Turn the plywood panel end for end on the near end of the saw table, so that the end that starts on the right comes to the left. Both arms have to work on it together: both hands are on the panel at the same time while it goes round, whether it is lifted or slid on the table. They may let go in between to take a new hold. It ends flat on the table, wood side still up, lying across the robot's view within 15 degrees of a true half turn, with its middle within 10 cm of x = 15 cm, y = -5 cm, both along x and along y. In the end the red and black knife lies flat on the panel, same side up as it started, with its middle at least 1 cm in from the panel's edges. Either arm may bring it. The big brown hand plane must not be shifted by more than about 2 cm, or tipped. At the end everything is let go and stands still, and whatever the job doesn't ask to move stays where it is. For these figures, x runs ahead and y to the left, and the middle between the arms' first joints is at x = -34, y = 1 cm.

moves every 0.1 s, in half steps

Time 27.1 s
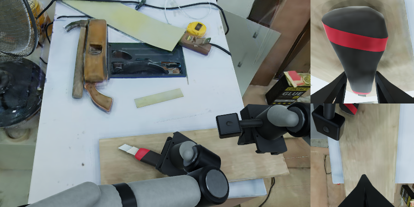C561 R560644300482598499492499600000e611562228 L517669295464592512464499407038e472583245

L502506500e504496502
L504506500e506496502
L500506500
L498506498
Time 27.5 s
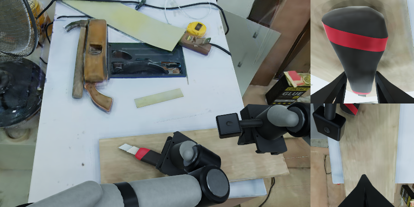C561 R560644300482598499492499600000e611562228 L517669296464592513465499406038e473582245

L498504498500502500520
L500504498498502500520
L502504498500502500519
L502500502500500500505
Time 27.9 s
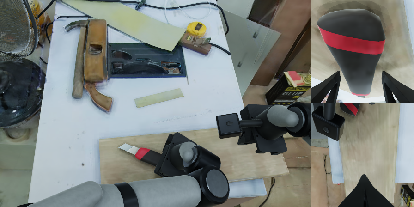C561 R560644300482598499492499600000e611562228 L517670295464592513464499407057e473582245

hold
hold
hold
L502474500
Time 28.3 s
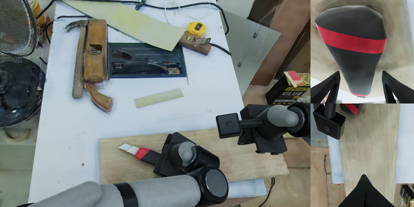C561 R560644300482598499492499600000e611562228 L516670295464592512464499407057e472581245

L502450500
L494414494
L481396488
L468404477
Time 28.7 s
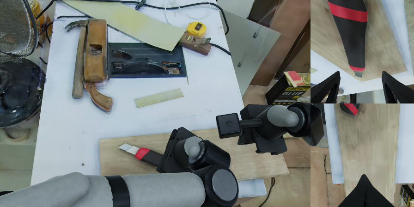C561 R560644300482598499492499600000e611562228 L517656293465593512463498407057e468573246

L462420467
L472460476e476446494
L485488493e496470498
L494496506
